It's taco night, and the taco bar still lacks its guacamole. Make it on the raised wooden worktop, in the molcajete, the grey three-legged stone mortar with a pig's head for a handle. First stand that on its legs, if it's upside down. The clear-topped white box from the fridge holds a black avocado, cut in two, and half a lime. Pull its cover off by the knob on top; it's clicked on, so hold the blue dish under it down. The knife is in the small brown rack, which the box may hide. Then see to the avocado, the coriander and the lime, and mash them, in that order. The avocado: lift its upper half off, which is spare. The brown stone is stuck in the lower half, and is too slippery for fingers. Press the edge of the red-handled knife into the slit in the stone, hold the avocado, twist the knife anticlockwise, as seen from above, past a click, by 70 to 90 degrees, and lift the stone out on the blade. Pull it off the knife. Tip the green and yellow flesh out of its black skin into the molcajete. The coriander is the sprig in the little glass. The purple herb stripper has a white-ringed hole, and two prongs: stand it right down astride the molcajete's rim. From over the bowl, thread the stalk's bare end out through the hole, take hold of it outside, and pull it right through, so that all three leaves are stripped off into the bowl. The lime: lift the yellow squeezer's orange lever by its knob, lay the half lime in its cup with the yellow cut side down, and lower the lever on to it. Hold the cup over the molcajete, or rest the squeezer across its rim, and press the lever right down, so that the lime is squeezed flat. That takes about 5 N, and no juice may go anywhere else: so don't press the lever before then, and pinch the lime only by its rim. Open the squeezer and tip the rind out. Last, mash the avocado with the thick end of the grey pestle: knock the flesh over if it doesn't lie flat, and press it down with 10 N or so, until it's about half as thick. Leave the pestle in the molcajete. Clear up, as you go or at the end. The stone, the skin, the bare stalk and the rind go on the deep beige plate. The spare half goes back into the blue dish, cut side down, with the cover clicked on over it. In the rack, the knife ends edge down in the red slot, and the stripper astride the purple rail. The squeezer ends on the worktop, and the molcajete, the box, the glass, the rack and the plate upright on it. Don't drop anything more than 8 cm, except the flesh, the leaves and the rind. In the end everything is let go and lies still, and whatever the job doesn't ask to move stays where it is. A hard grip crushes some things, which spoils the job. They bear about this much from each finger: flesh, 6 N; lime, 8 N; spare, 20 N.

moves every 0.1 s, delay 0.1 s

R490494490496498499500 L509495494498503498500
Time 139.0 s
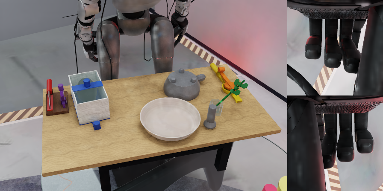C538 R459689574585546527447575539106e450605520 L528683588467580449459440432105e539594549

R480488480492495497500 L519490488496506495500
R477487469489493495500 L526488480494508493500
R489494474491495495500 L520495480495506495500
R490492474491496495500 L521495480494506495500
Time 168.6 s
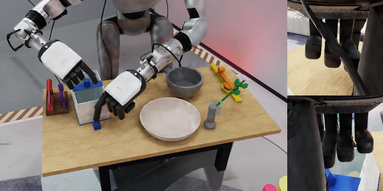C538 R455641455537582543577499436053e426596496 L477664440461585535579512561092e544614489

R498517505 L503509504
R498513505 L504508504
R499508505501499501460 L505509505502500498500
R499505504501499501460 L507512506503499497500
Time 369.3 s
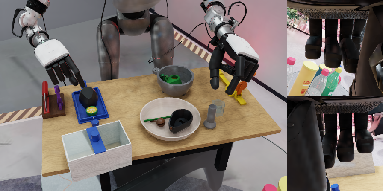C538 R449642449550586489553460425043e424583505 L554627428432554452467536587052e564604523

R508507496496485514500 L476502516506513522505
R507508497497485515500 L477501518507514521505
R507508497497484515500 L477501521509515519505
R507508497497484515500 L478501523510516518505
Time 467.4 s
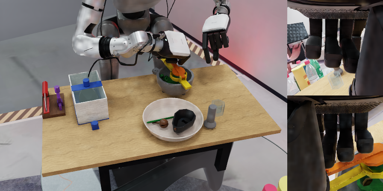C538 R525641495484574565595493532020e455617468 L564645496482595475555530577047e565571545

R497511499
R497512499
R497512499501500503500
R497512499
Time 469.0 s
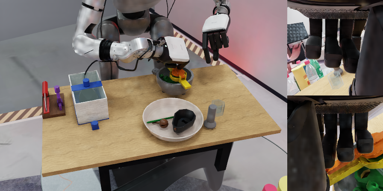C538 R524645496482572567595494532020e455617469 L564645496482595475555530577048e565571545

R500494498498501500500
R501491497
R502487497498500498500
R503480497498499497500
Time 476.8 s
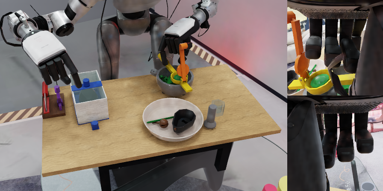C538 R450624426542591499560472425043e432606487 L529647493482598500588516544048e572569538

R490500497499503501505 L491498498e506502492
R491500497499503501505 L491497498500503501500e506501491
R491499498499503501500 L492497498
R493500499 L493497497
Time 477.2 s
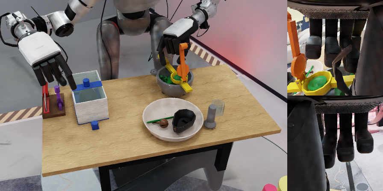C538 R447624425542591496557471423043e433607487 L528647493483599501590515542048e573569536

R496500500 L494497497
R498500501 L494497498
R499499501 L495497499
R499498501 L495497499
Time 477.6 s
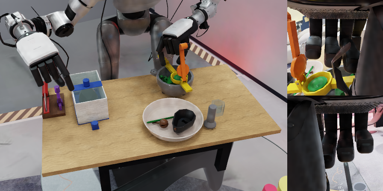C538 R446624425542591495556470422043e433607487 L528647492483599501590515541048e573569536

L495497499
L496497499
L498498499
hold
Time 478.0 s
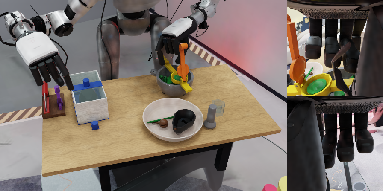C538 R446624425541591496556471422043e432606487 L527647492482598501590516541048e573569536

hold
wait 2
L501504496501498500500
L502508493502496499500
L502511494503496500500
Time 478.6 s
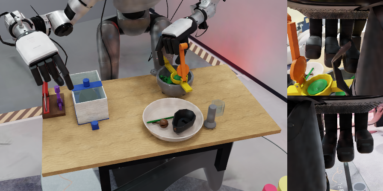C538 R446624425541591496556471423043e432606487 L527647491482598501589516542048e573570536

L502512498503497500500
L502513500
L503514501
L502510502501500499460
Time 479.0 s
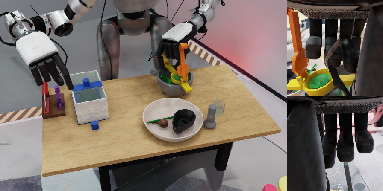C538 R446624425541591496556471423043e432606487 L527651489481598501588516546048e572574537

L501506503501500499460
L502504504502500499472
L501503503501501499493
L501503503501501499493
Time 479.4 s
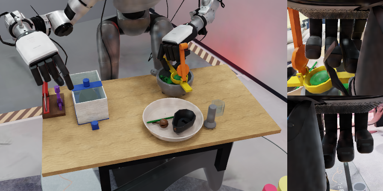C538 R446624425541591496556471423043e432606487 L527651488481598501587516546015e572575537

L501503503501501499493
L501497503
L501491503
L500485502
L500481496e508483489
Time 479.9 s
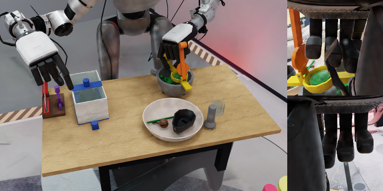C538 R446624425541591496556471423043e432606487 L528651492483598505588513545015e573573536

L499483491497499501493e506489490
L499488489496498501493
L499493491497498502493
L499495494
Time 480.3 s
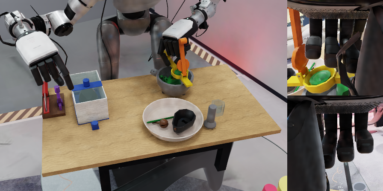C538 R446624425541591496556471423043e432606487 L528647491484599504588513545015e575569534

L498496495
L498496495
L498496496
L499497497
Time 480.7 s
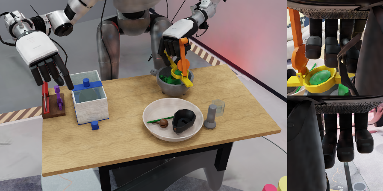C538 R446624425541591496556471423043e432606487 L528647490483598504588514546015e575569534

L499498498
hold
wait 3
L492499488500503500493
L483499476501506500493
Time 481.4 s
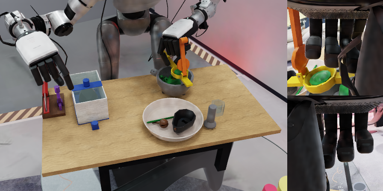C538 R446624425541591496556471423044e432606487 L527646488482598502588515545015e575571532

L476499469502509501493
L481501483504507501493
L482502486506508500493
L482502480505509498493
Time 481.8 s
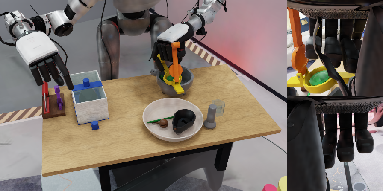C538 R446624425541591496556471423044e432606487 L521645478482598503592516537015e577578528

L478499471504511498493
L483501484505508499493
L487503485506511497493
L491504477505513493493
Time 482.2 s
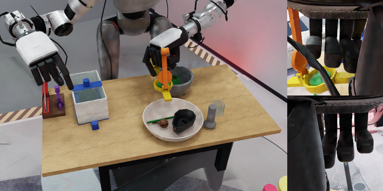C538 R446624425541591496556471423044e432606487 L514645467485599507596513525015e577587517

L491501474503513494493
L498503481505514491494
L505503481505515488494
L513500480504516485494
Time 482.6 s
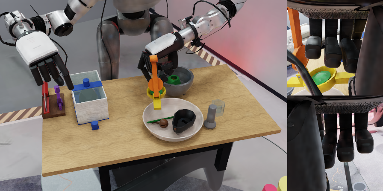C538 R446624425541591496556471423044e432606487 L512644458494599509599505509015e577592505

L518499486504515484494
L526499492504514483494
L529497494503514483494
L533495497503513482494
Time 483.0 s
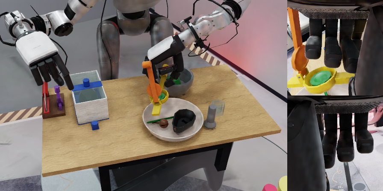C538 R446624425541591496556471423044e432606487 L519644453519598511598483486015e575589490

L534495499503511483494
L526494499502507488494
L522494498500506487494
L518492495498506486494
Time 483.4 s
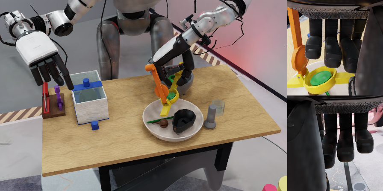C538 R446624425541591496556471423044e432606487 L527644455536593511591468473015e575585485

L514491493498505489494
L508492493497506488494
L506492491495507485494
L504491490493508481494
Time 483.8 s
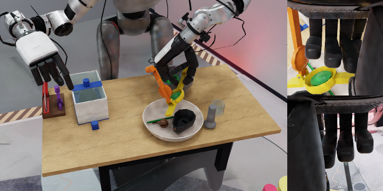C538 R446624425541591496556471423044e432606487 L532643455552585506581453466015e573583481

L504492491494508480494
L504493491494508480494
L506493491493507480494
L506493490492507480494
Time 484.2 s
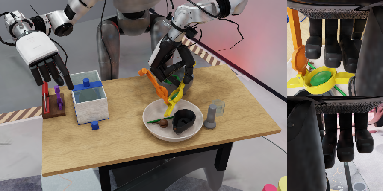C538 R446624425541591496556471423044e432606487 L532642453572569491560432459015e566582472

L506492490492507480494
L505492489491507479494
L506492489490506479494
L505491489488505479494
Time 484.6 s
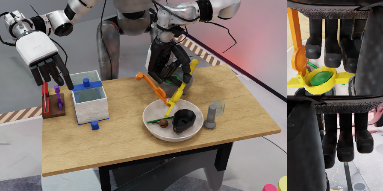C538 R446624425541591496556471423044e432606487 L532641453583552479541419458015e559582467

L505491489487504479494
L503491489486504479494
L503490489485504479494e465496488
L505490487483503479494e464494490
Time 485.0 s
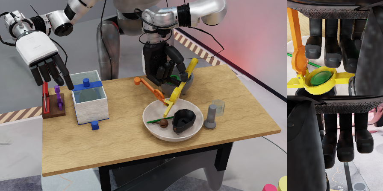C538 R446624425541591496556471423044e432606487 L531641454590530467517409463015e548585463

L506490487483503478494
L506492488484503478494
L505490487484504479494
L506492489488501486494
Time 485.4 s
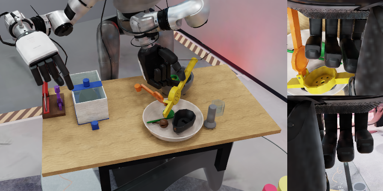C538 R446624425541591496556471423044e432606487 L531640453590503457492403477015e536586461

L506493490492499492494
L505493491495497497494
L502493492496498498494
L501493493496498499494
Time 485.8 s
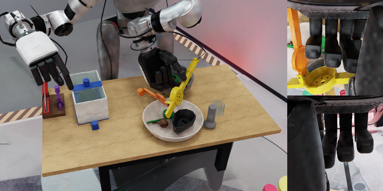C538 R446624425541591496556471423044e432606487 L532640452589493456483403483015e531586461

L501493493496499499494
L500494493497499499494
L499496495
L500497497
